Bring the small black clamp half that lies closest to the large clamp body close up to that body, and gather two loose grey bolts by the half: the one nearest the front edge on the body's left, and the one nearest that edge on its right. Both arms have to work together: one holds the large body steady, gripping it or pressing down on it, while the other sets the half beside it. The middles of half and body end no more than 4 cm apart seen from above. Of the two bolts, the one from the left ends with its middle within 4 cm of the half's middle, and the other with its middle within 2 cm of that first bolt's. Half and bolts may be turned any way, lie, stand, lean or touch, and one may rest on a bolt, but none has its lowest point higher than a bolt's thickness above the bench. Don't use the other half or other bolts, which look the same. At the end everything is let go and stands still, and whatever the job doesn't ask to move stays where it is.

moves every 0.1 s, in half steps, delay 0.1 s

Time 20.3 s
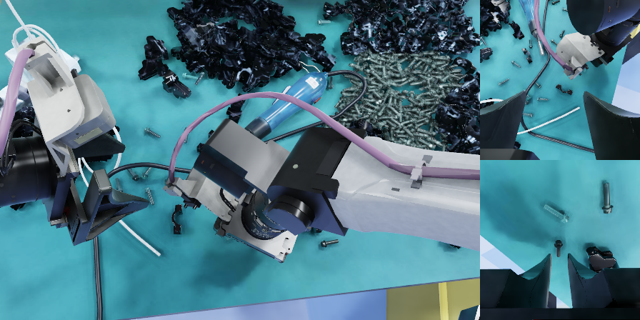C563 R515635284482598506539501592021 L474596295579543542548498412074

R505520495497504494500
R503514496497504496500
R504510497
R504510497
R504510497
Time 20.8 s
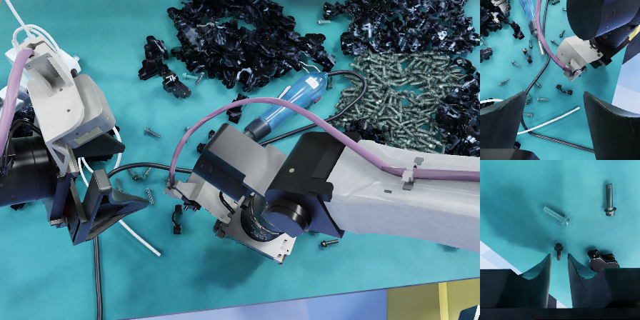C563 R515636284482598506539501592021 L474596295579543543548498412074

R502510498
R502508498
R502508498
R502510498
R502508498
R502508498
R502510498
R502508498
R503514496495506495500
R505518493495508493500
R505518493495508493500
R503514496495506495500
R502504498498504498500
R500500500500500500500
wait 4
R500500500500500500479
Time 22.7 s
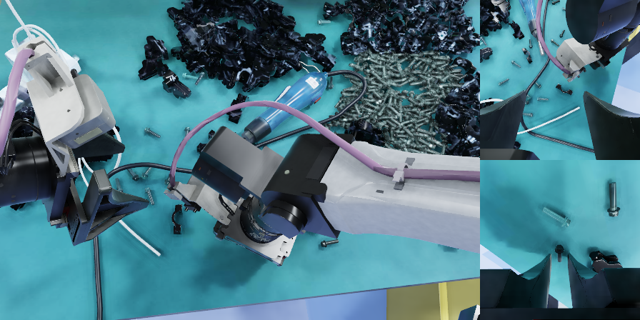C563 R516638284484599506540501591021 L474596295579543542548498412074

R500500500500500500479
R500500500500500500492
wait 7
R496488503
R493476505501500504496
R493456509503502504496
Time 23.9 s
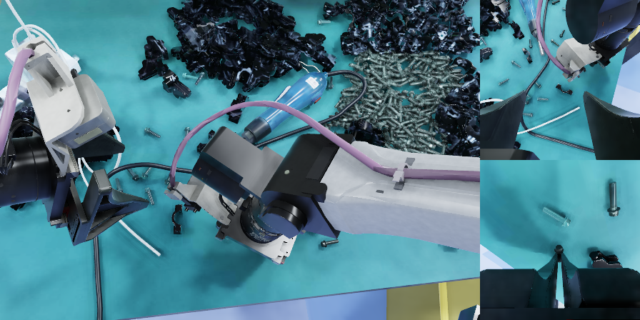C563 R517638283485599505540502591005 L474596295579543542548498412074

R490436513503504506496
R503420524503510510496
R520418530502518512496
R566442540499532510496
R599466547497542508496
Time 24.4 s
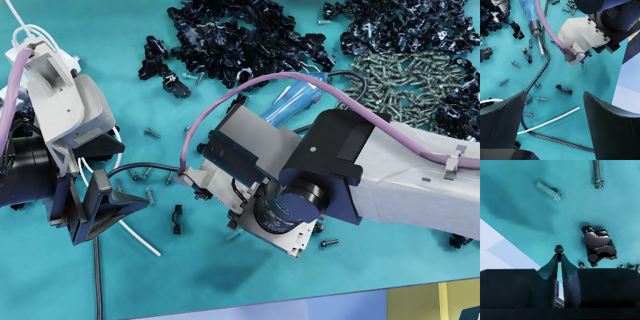C563 R521628285485599505545502589005 L474596295579543542548498412074

R609494548497542506496
R605512545499538504496
R568536529496524503496
R537550517494512501496
R513552504492504499496
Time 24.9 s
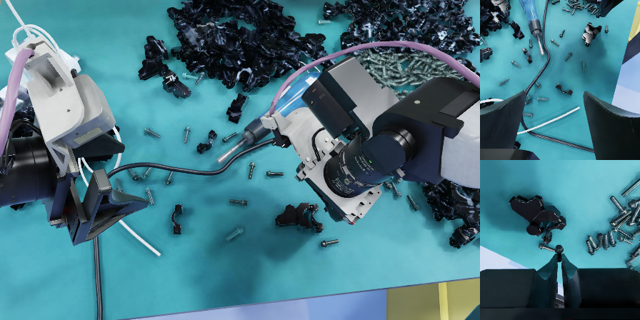C563 R540628295485598511568502573005 L474596295579543543548498412074

R506556497492502499496
R503546496494500497496
R505536495497498494496
R504522497497498494496
R506514499
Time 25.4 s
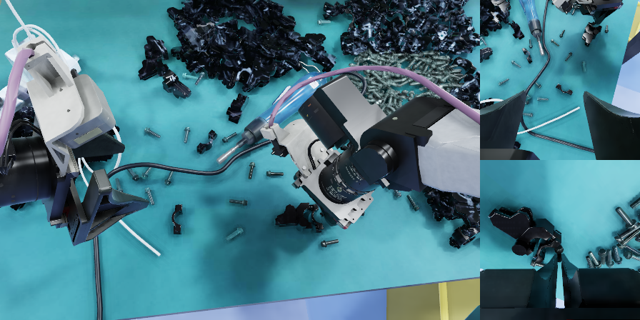C563 R541637296486599510568502573005 L474596295579543543548498412074

R502504500500498498496
R500498502
hold
hold
hold
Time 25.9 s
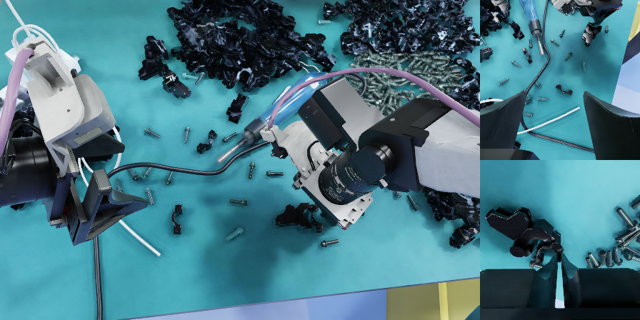C563 R541637296486599510568502573005 L474596295579543543548498412074

hold
R497490506502500502514
R493482511504500503508
R491474507505500505505
R487466508503500508500
R485452506505494509500
R484444504508486511500
